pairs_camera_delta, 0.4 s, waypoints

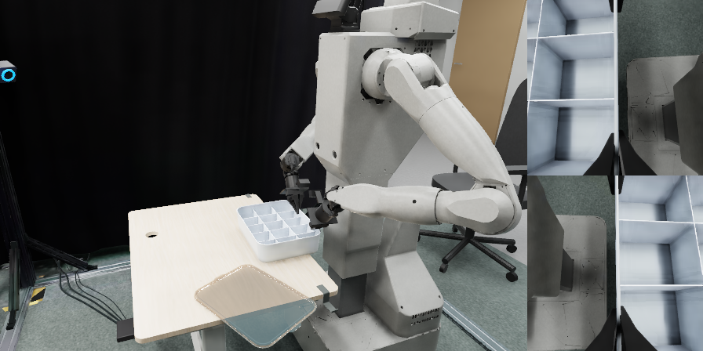R 137 143 1483, 15 94 -32, -94 3 -35, 3. L 180 187 1370, -29 53 80, 94 -2 35, 3. Camera 714, 0 -94 -34

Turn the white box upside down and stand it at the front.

R: position x=-3 y=+3 z=+4 rotation rx=-0.7 ry=-0.3 rz=+1.0 grip=-3 | L: position x=+0 y=+2 z=+1 rotation rx=+0.1 ry=-0.1 rz=+0.4 grip=-3
